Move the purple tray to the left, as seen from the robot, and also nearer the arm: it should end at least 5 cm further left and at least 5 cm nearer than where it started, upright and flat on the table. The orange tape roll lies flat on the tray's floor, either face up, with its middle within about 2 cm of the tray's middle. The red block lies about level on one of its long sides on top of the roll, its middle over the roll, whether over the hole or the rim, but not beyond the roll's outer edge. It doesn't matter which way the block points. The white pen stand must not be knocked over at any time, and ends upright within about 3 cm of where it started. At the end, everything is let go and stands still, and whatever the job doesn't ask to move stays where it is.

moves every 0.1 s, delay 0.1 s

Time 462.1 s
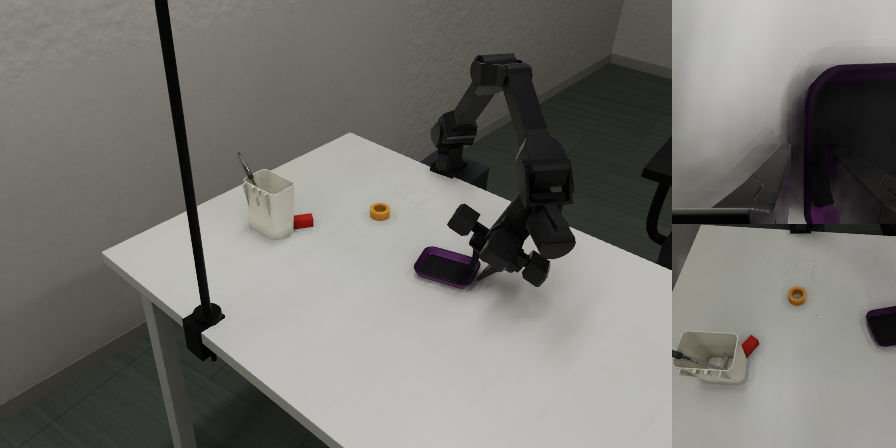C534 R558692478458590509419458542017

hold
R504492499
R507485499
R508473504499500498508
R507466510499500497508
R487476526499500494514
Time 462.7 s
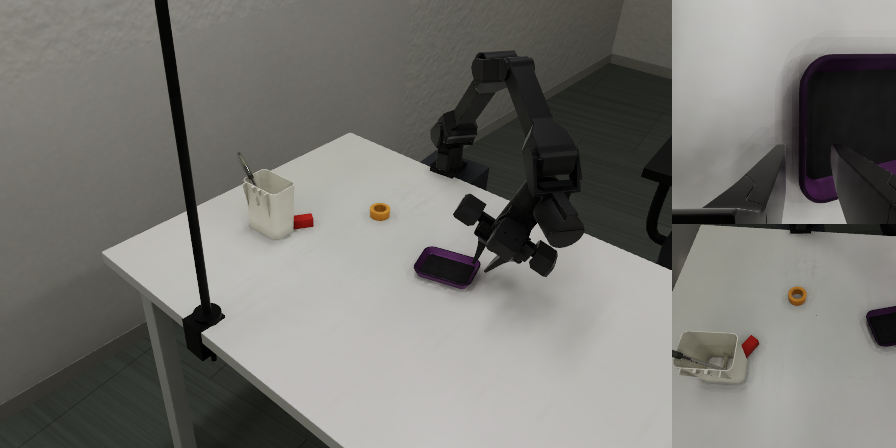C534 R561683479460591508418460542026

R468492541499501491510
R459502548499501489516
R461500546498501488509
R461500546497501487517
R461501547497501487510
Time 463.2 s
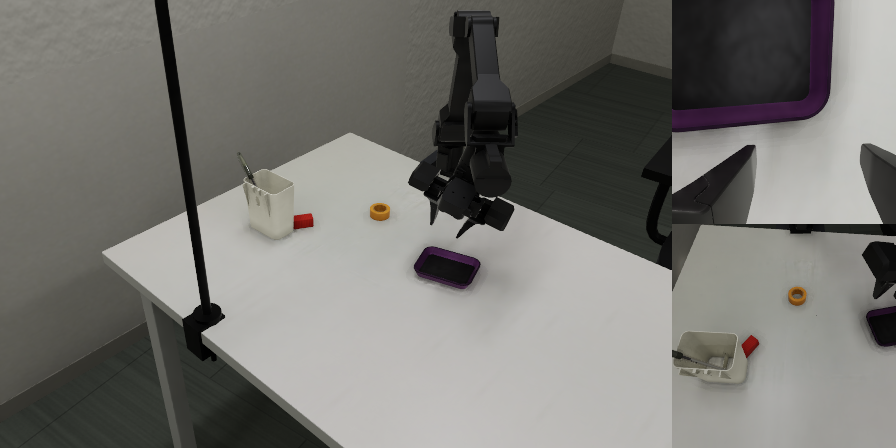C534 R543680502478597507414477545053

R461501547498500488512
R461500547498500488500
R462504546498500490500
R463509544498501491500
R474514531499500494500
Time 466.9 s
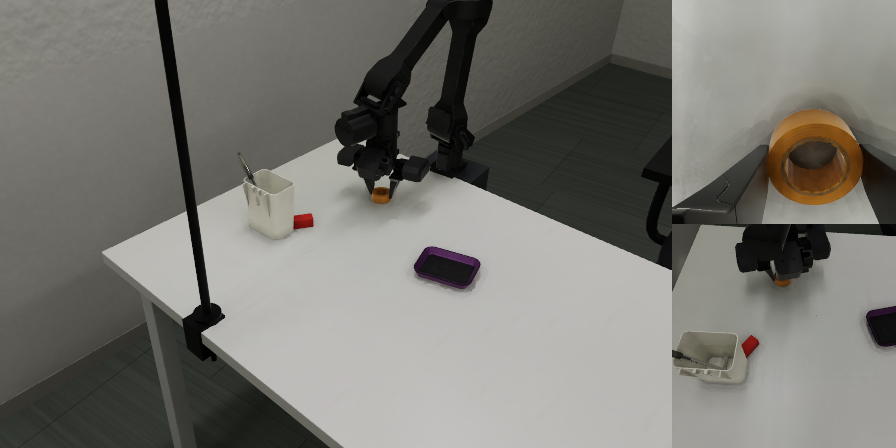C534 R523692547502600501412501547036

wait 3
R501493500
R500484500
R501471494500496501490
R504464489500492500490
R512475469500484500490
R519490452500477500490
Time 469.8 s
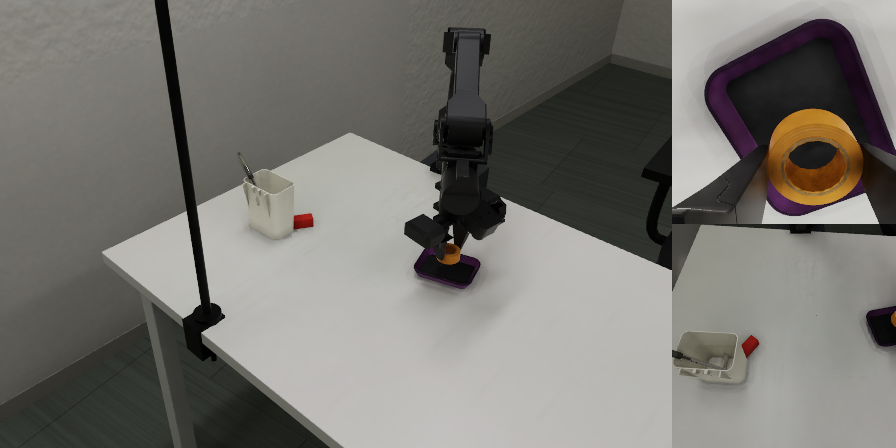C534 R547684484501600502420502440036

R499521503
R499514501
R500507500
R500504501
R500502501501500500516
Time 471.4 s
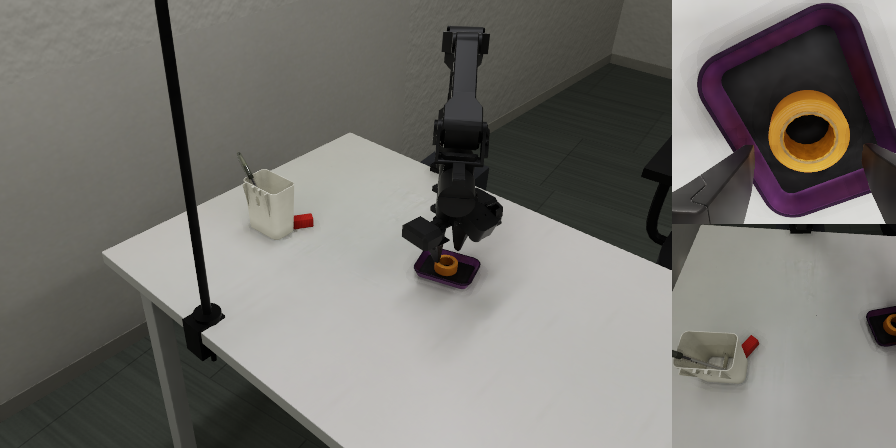C534 R545684486500600502422501437050

R450494531503478508500
R444502535504472511500
R445501534504470511500
R445501533504467512495
R445500534504467512495
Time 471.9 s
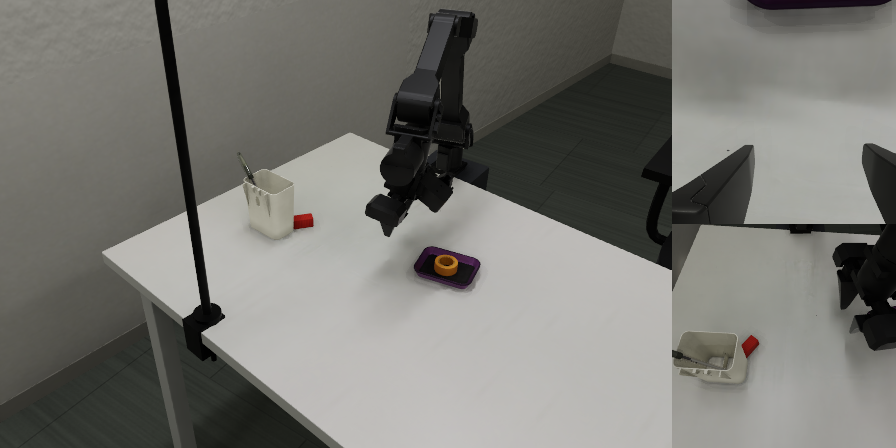C534 R517680503482598503463496407048

R445500534504468513500
R445500533504469512500
R446504532504473510500
R448507532504476509500
R463512523502484506500
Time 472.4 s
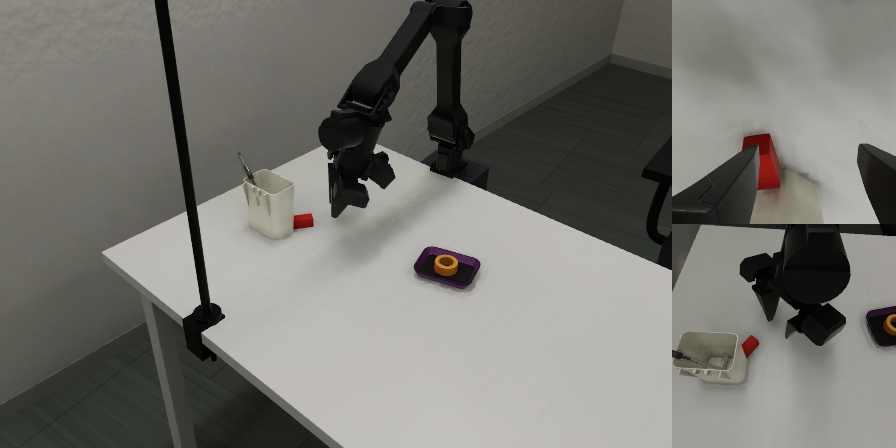C534 R490682520465594495513499401046

R477515515501490503500
R490510506500496501500
R497504502
hold
hold
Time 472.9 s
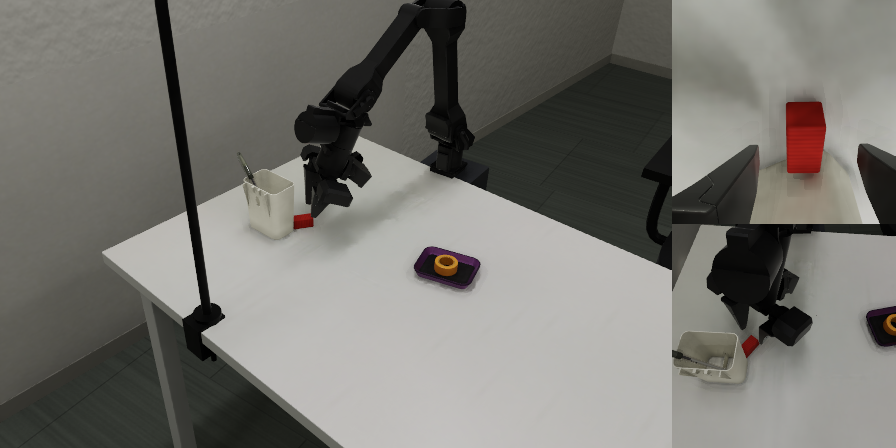C534 R484685523463593491523500403046

hold
R496508500499499506500
R490514500497499512500
R490516499498499509500
R492514498
R496508499500500500460
R498503500500500499460
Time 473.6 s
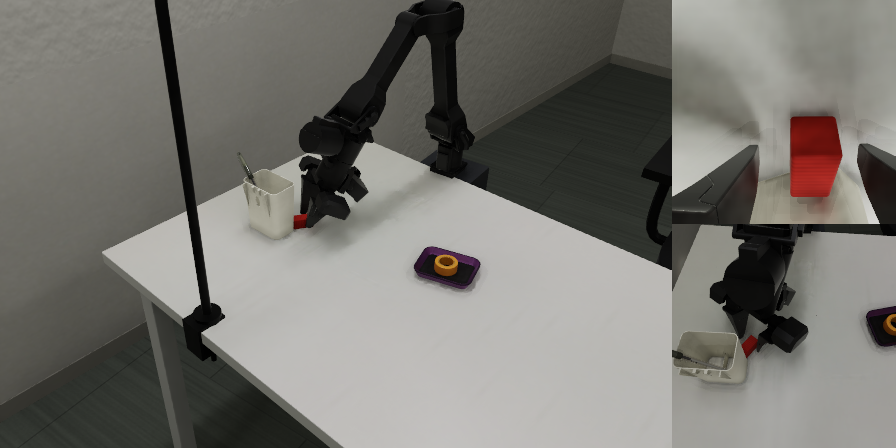C534 R480691523454588489524500403038

R500500500500500500470
R500500500500500500484
R500500499500500500484
R500501500500500500484
hold
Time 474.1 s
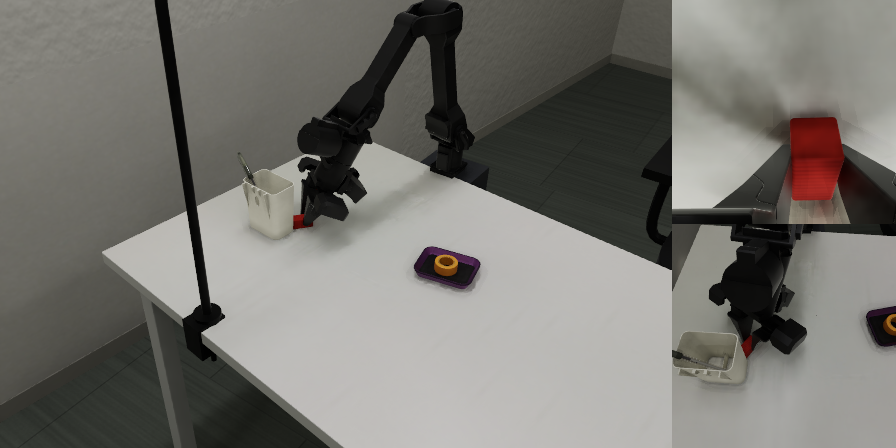C534 R480692523454588489523500403016

hold
hold
hold
R504493501
R508485502
R519473502500499499490
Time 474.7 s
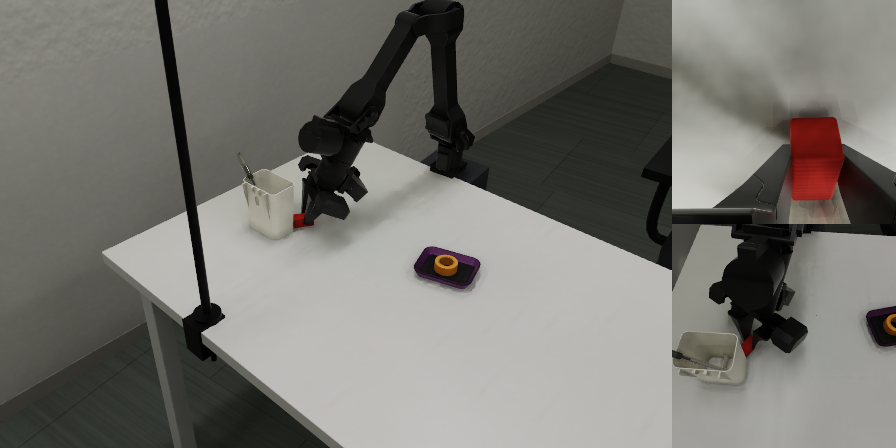C534 R482689523454588489524500403016

R527464500500497500490
R540475486500495500490
R550490472500493500490
R555500465500492500490
R555500465500491501490
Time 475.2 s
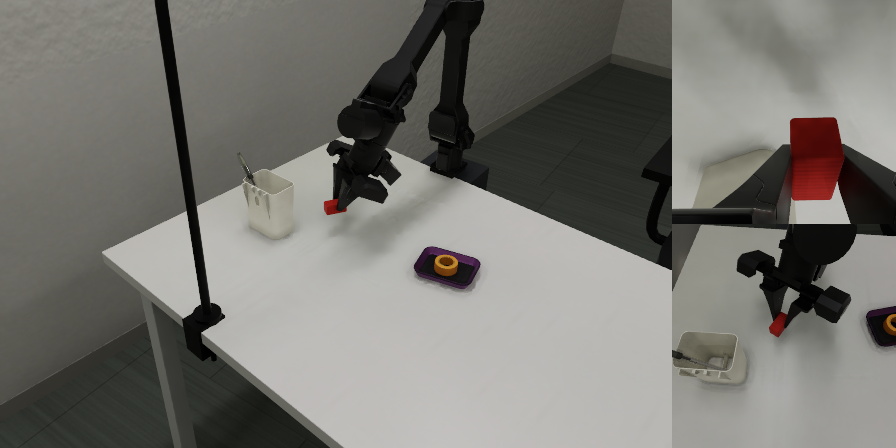C534 R502679514456588485533500406016

R554501465500491500490
R554501464500490500490
R554501464500490500490
R554500464499491500490
R554501464499492500490
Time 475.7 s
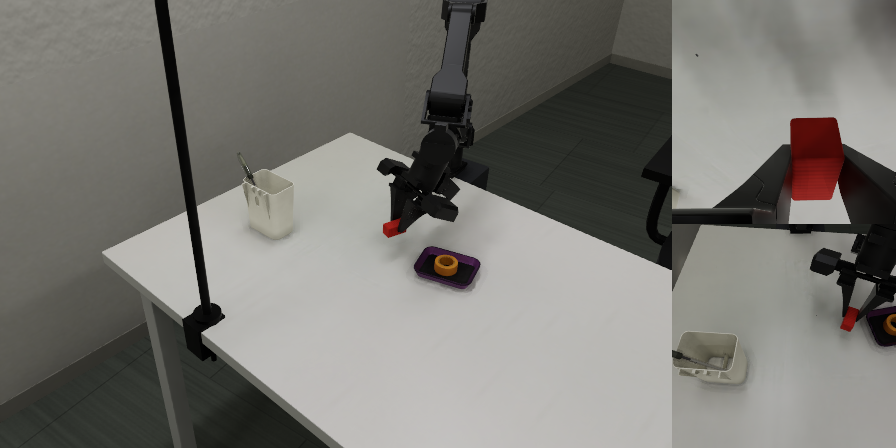C534 R529680495459588478549501413016

R552500465500493500490
R540501474500496500490
R529500480500498500490
R513500490
R505500497
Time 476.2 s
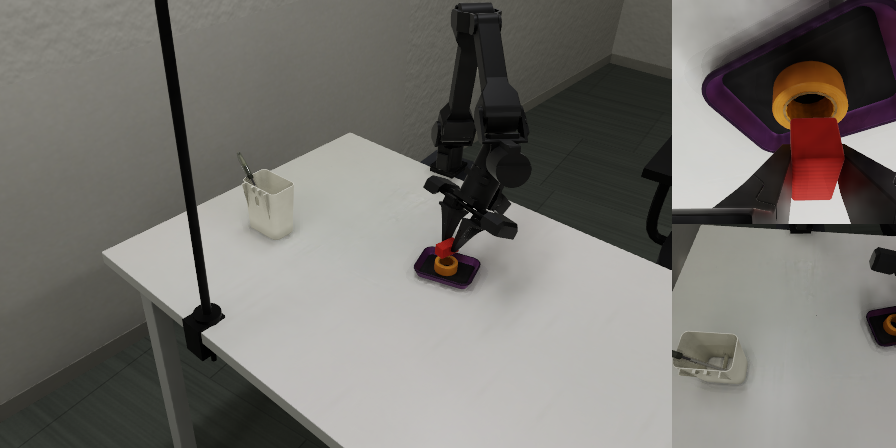C534 R547681484460588475555501416016

hold
hold
hold
R498507501
R496513502
R497513502
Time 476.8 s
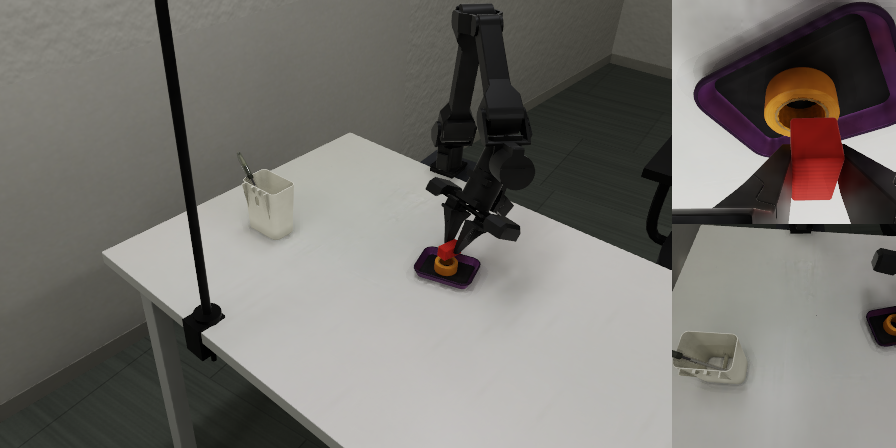C534 R546683484460588475555501416016

R498510500
R500506499
R500503499
R500500500499499500519
R500500500500499501519
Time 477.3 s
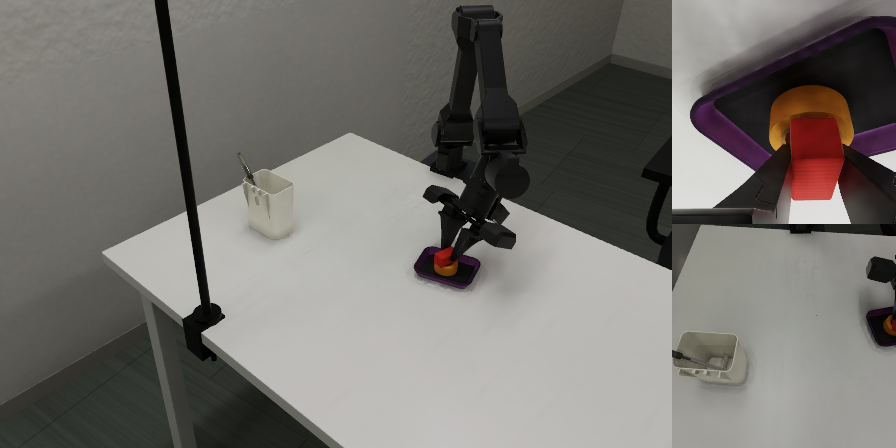C534 R546686484460588474555501416017

R500500500500500500517
hold
hold
hold
hold
R500492500500500500514
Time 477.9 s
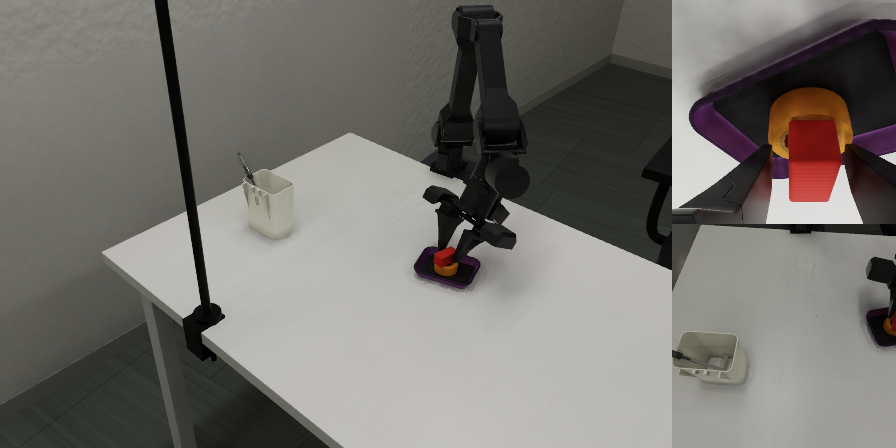C534 R546686484460588475555501417033

R500486500500500500514
R499472499500500500540
R499463500500500500536
R500466500500500500524
R500474501
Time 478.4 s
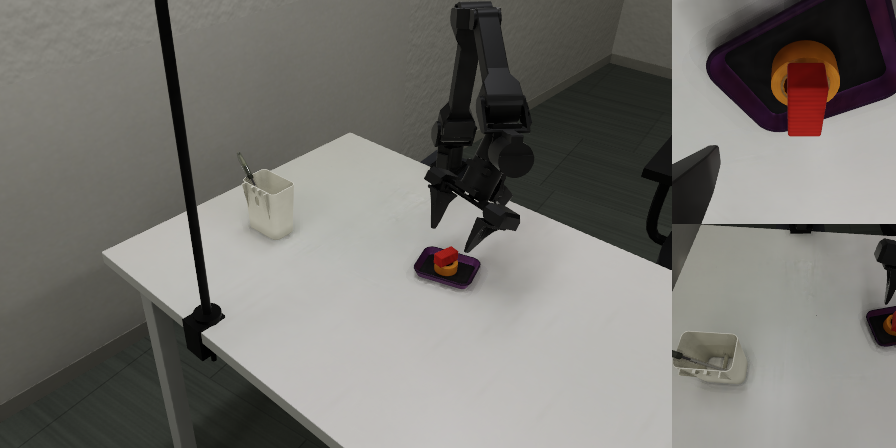C534 R546674484460588475555501417084

R500487500
R500496500
hold
hold
hold
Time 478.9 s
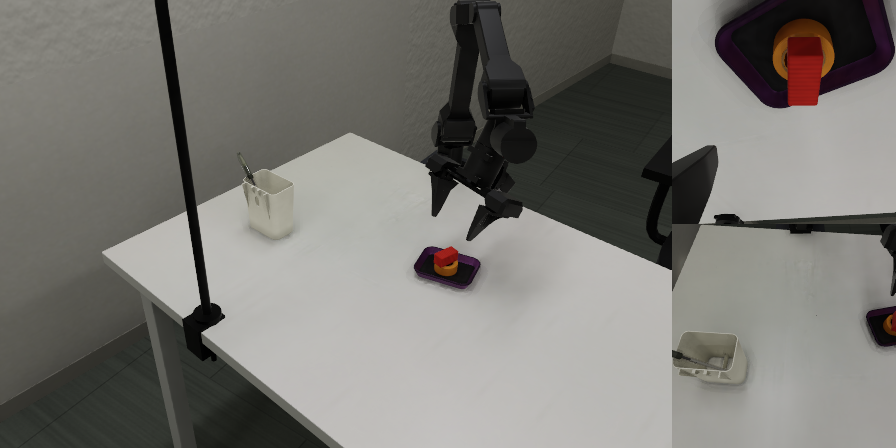C534 R546669484460588475555501417085

hold
hold
hold
hold
hold
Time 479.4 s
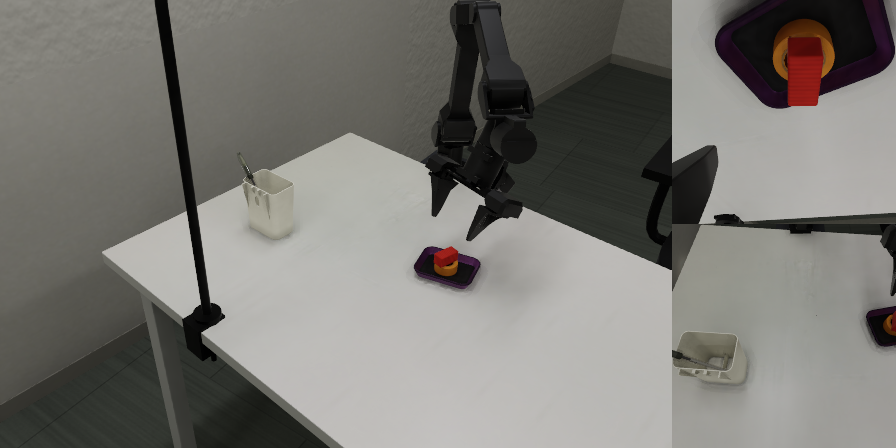C534 R546670484460588475555501417085

hold
hold
hold
hold
hold
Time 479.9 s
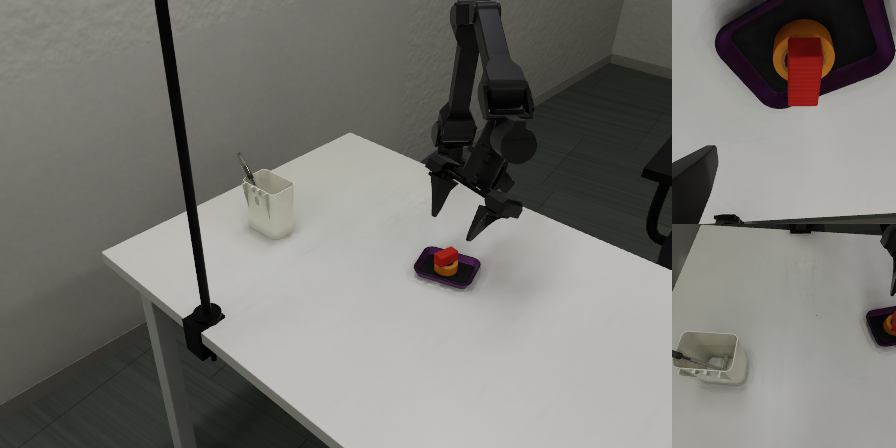C534 R546670484460588475555501417085

done
